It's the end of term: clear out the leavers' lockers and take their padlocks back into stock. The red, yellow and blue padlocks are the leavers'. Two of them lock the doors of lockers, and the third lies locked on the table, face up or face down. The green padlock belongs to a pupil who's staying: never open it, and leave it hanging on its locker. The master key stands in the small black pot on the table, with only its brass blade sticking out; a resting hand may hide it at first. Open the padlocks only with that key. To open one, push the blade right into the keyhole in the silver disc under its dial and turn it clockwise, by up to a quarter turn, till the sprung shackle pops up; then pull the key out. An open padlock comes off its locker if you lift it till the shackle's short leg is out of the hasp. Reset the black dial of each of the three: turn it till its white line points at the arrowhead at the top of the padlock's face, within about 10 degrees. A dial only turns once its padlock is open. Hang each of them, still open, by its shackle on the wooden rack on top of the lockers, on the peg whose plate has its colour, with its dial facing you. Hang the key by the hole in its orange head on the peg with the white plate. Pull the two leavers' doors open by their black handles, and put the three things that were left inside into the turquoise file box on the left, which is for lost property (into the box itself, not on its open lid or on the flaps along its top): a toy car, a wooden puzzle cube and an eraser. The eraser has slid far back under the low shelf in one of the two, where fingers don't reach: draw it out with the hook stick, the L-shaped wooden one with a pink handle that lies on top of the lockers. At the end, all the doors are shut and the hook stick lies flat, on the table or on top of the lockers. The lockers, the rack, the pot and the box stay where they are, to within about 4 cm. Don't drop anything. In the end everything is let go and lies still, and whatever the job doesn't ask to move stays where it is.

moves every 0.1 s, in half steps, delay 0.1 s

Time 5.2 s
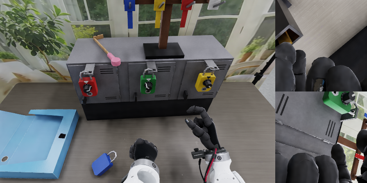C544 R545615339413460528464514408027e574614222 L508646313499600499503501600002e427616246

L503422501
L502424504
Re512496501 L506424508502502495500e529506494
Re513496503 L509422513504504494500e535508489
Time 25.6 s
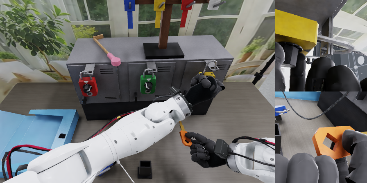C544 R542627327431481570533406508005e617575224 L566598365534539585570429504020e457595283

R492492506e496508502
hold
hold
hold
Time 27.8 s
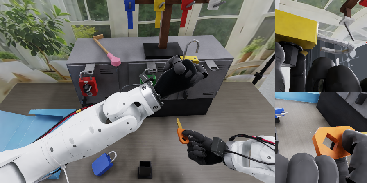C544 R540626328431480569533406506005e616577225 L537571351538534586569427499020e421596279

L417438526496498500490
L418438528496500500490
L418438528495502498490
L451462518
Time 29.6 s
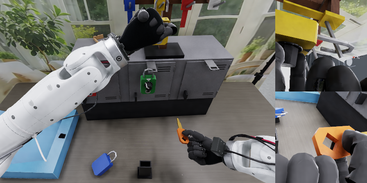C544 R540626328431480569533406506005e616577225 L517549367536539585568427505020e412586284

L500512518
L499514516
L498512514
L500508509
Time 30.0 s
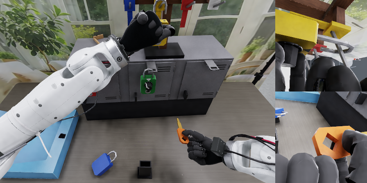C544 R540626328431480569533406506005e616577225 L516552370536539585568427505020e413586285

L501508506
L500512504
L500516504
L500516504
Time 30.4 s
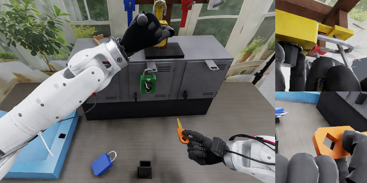C544 R540626328431480569533406506005e616577225 L516553371536539585568427505020e414586285

L501510502
L501506502
L500504500
L500504500
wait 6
L500502500500500500518
L500502500500500500518
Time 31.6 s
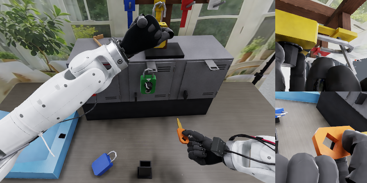C544 R540626328431480569533406506005e616577225 L516554372536539585568427505020e414587285

L500502500500500500511
hold
hold
hold
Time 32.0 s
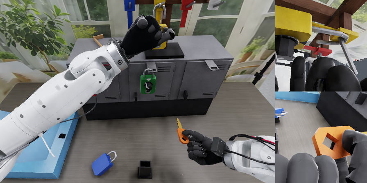C544 R540626328431480569533406506005e616577225 L516555371536539585568427505031e414587285

hold
L500500500508488503500
L500502500517476503500
L506504490519476502500
L508506489517476503500
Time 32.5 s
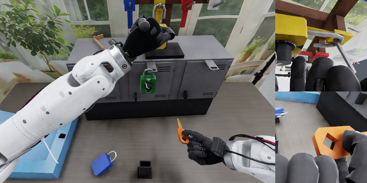C544 R540626328431480569533406506005e616577225 L515555372524532592568427507031e414588284

L506504490517476503500
L506504490519476502500
L505504493519476502500
L507506492517476503500
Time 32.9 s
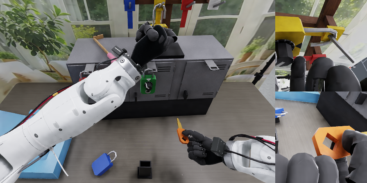C544 R540626328431480569533406506005e616577225 L515555372505518598568427510031e416590283

L506504495508492538500
L505506497498508575500
L493482499501512587500
L500478496502514589500
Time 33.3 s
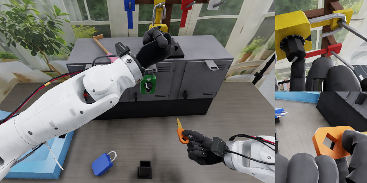C544 R540626328431480569533406506005e616577225 L516558371496515599590457510031e413583286

L501480497500512588500
L500480500501512587500
L499480503502512589500
L500482504501512589500
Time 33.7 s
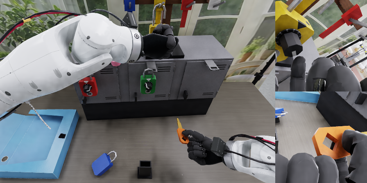C544 R540626328431480569533406506005e616577225 L516558370498514599598521499031e411558295

L500482504501510589500
L497484508503510590500
L497486508503510590500
L496486509501508591500
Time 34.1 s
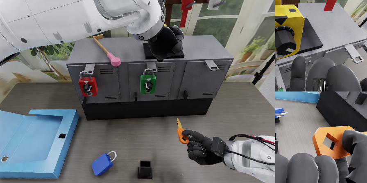C544 R540626328431480569533406506005e616577225 L517557369499515599564576490031e427529299

L496486509501510591500
L494486510503510590500
L494488510504502552500e599464465
L497488508505498513500e533482481
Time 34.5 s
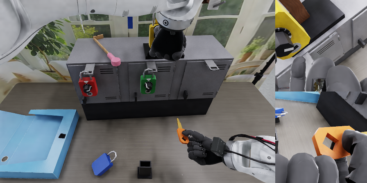C544 R540626328431480569533406506005e616577225 L517557369498515599507599485031e454512293

L491488509
L499496503
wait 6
L503500505503496496500
L504502512504492495500
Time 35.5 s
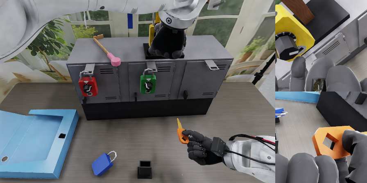C544 R540626328431480569533406506005e616577225 L516555371497512599504599488031e458510291

L505506509503492496500
L505508509504492498500e521494489
L504506512505490497500e523492488
L497498513506492499500
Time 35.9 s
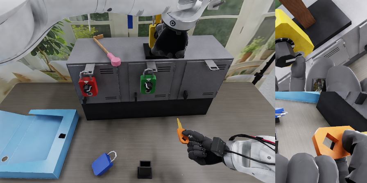C544 R540626328431480569533406506005e616577225 L518556373492510599508599491031e460510291

L498500505502496499467
L500502500499498498467
L502502499499498498485
L500502500500500500485
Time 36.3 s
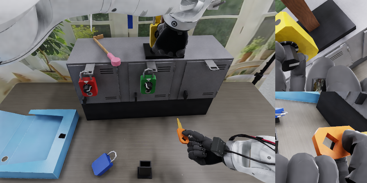C544 R540626328431480569533406506005e616577225 L517556374489508599508599493018e462510290

L500504500500500500485
L500502500
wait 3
L500500500501498484490
L500500500501498466490
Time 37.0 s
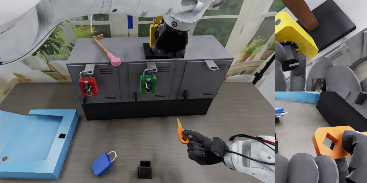C544 R540626328431480569533406506005e616577225 L518556374489508599511599493018e460510291

L499502498500498460490
L501502497501498462490
L503502496501498462490e432512512
L503502496501498462490
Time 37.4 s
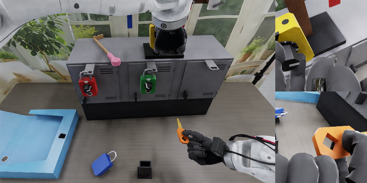C544 R540626328431480569533406506005e616577225 L517556374489510599538593495018e446511294

L500502496501498462490
L500504496500498460490
L503504496500498460490
L503502496501498462490
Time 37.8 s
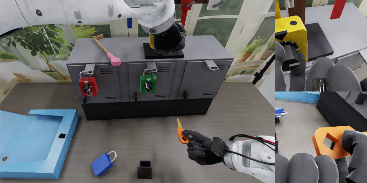C544 R540626328431480569533406506005e616577225 L517556374490511599562578497018e432517297

L503502496501498462490
L503502496500498460490
L503502496500498460490
L503502496502498459490
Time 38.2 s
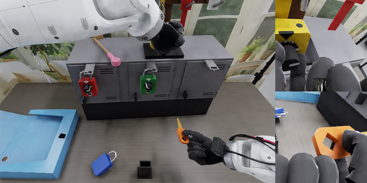C544 R540626328431480569533406506005e616577225 L517556375491513599582558500018e421528298

L503502496502498459490
L502504495500498460490
L502504495501498462490
L503504496501498462490
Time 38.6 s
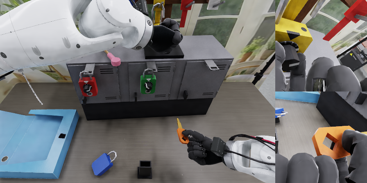C544 R540626328431480569533406506005e616577225 L517556375493514599595532503018e413540297

L503504496500498460490
L503504496500498460490
L502504495500498460490
L502504495500498460490
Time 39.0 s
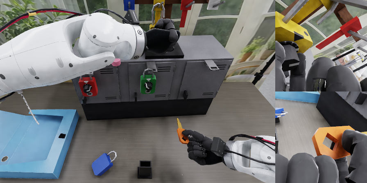C544 R540626328431480569533406506005e616577225 L518556375494514599600503505018e409551296

L503504496500498460490
L503504496501498462490
L503504496501498462490
L503504496501498462490
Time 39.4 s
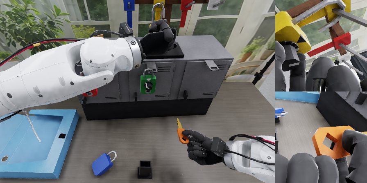C544 R540626328431480569533406506005e616577225 L517556375496514599596474507018e408561293

L504504495500498460490
L503504496500498460490
L504504498501498462490
L504504498501498462490
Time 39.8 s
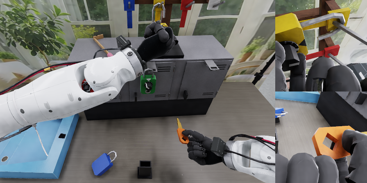C544 R540626328431480569533406506005e616577225 L517555374498513599585448508018e410571292

L502506499500498460490
L501506502500498460490
L501508502498498479490
L501510502
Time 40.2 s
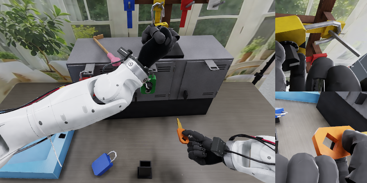C544 R540626328431480569533406506005e616577225 L518555374501512599568427508018e415579290

L499508503
L501508502
L501508502
L501508502
L501508502
L500508500
L500508500
L500508500
L500506500
L500506500
L500508500
L500506500500498487490
L500506500500498473490
L503508501497500481490
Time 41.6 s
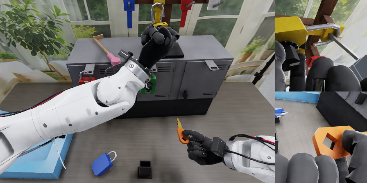C544 R540626328431480569533406506005e616577225 L518555374501512599561422509018e417581290

L503508501
L500508500
L500506500
L502506499
L502506499
L502506499
L502506499
L502506499
L502506499
L502506499
L502506499
L502506499
R469502500499506494499 L502506499500500500520
R440504501501512488499 L502506499500500500520
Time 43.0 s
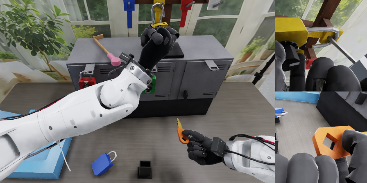C544 R540626329431482570532405506005e615579225 L518555374501512599557418509018e419583290

R420498498502512490499 L502506499498500501512
R420494498501510493499 L498496474
R419490499501506493499 L492496448503504501500
R424490500501504493499 L493504438
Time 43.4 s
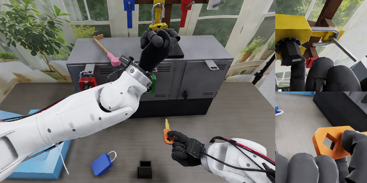C544 R526627329437488576523403504005e608590227 L517557371501513599558419510031e417583289

R425486502500498496499 L475482472501512502500
R425482502498492496499 L460458500500522504500
R428480503498490496499 L440438519503522505500
R453486501499494498499 L464452509504514503500
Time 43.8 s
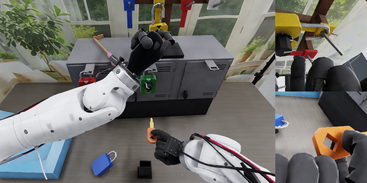C544 R512625329435492575519402505005e599600234 L512554367512515598561421505031e408580286

R453486501499492498499 L465460506502512504500
R440482501496486497499 L458458506496522506500
R430476504497484499499 L444446513498522505500
R432476508498486496499 L450462503496518506500
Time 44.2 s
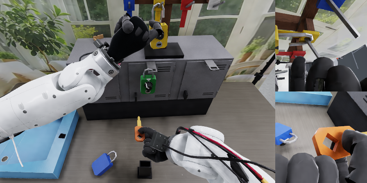C544 R501622329429494571516402509005e592605242 L504547368526518595564423497031e399573283

R430476504498488496499 L454482494490516507500
R430474504500488496499 L459488490488518506500
R430478504502492495499 L463500481485516505500
R428478508502496495499e451498563 L462516474483512506500
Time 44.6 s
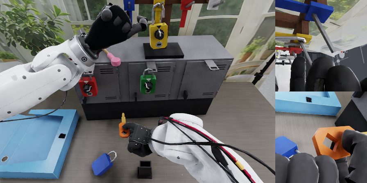C544 R488617330424498565512401511005e582607253 L495545367538529588567426496032e392568279

R428478505502496495499e455490566 L466524468483512506500
R433478505504498491499 L463534472489508505500
R434482507504504491499 L458542474493504504500
R431482506504504491499 L454550476492502502500e474508457
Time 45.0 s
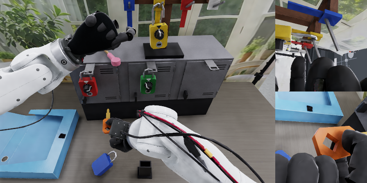C544 R474613331424501565507401509005e572607264 L488551361542540582570428499032e385566272

R453488501502502495499e471478548 L471534483e486508471
R454486503504504494499e474472551 L470532486498500501500
R447486511508506489499 L461538481
R431482506506504490499 L453552483498498501500
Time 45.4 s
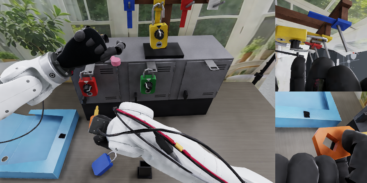C544 R463611332427503568502400507005e563603273 L480560357543542580570429500032e381566266

R457488504505502493499e484430575 L471536488
R486492507506500495499 L471536488
L462544483501498502500
Re510474520 L453558486
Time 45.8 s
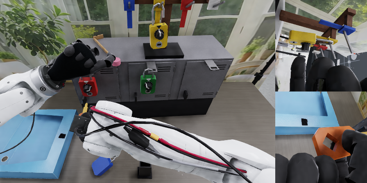C544 R456608333428503569499400504005e559593285 L473568354542543580571429501032e378566260

Re513466525 L470536490
R505498504 L469538491500496500500
L460544487
L451558487503496501500
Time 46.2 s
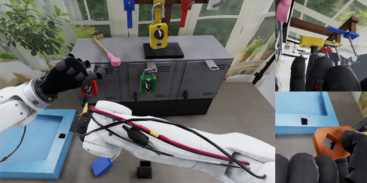C544 R456609333428504569498400504005e560590287 L466577352541543581571429502032e376565256

Re514458527 L468538494
Re515450533 L469540491500496500500
R503496505 L460546487
L453556488501496502500
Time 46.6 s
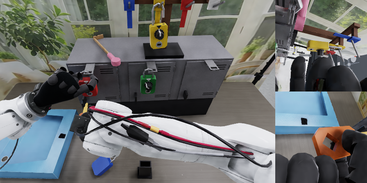C544 R456608333428504569499400504005e561585290 L458585349539542582570429502032e375566252

L467538492
Re510454524 L474530493501496502500
Re510448529 L474526493
R505498506 L474528493
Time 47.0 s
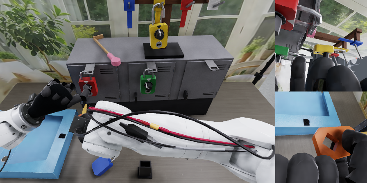C544 R456609333428504569499400505005e562582292 L452593348537541583571429503032e375566250

L479522495502498499500
L483518497
Re505454520 L489514496
Re505450522 L490512498
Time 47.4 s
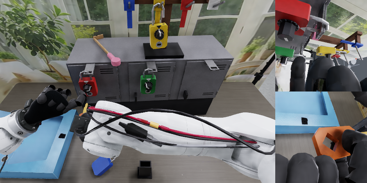C544 R456609333428504569499400505005e563579293 L448597346537541584571429504032e375567250

R503496505 L490510498502498499500
L490510498
L492512497
Re501458515 L495508498
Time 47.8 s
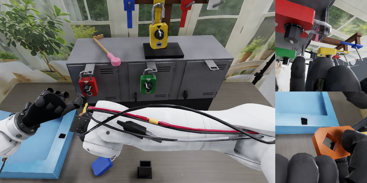C544 R456609333428504569498400504005e563574296 L446600346536541584570429504032e375567249

Re503460514
R505498506
R503502501
hold
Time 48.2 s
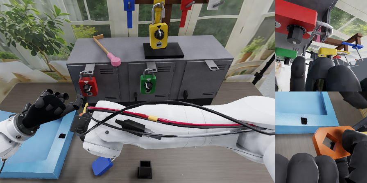C544 R456609333428504569498400504005e563571297 L445600346536541584570429504032e375567249

hold
hold
hold
hold
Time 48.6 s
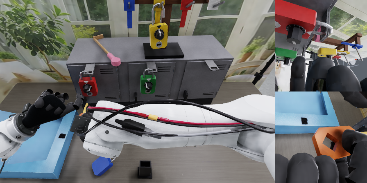C544 R456609333428504569498400504005e563570297 L445600346536540584570429504032e375568249

hold
hold
R501498515 L514492520501498502500
R503496528 L525488537
R506496529502500499499 L523484531502498499500
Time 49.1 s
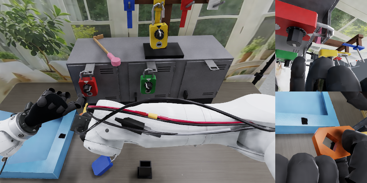C544 R456609334427504569498400504005e564569298 L447600348535541584571429505032e375568250

R506496526e505476506 L516488528
R504496525502498499499e504472507 L516490528
R506496526 L515490526504500498500
R505498520 L510490520
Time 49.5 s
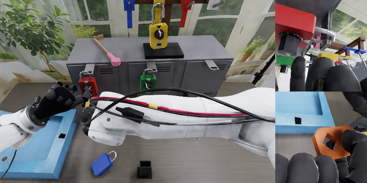C544 R457608339427504568498400503005e564566298 L451599353535540585570429505032e378571254

R503500510 L506496517
R500498504 L504498516
Re500484504 L505502515
Re498482505 L505502515
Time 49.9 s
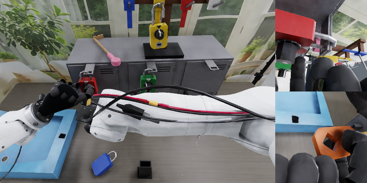C544 R458608341427504568498400503005e565565299 L453599356535539585570428504032e379573257

L504500512
L501498506500500500484
L499498503500500500484
L499496503500500500494
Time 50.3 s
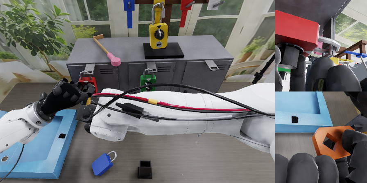C544 R457608341427504568498400503005e564564299 L453599358535539585570428504022e380574258

L499496503
L499496503
L499496503
L499496503500498500484
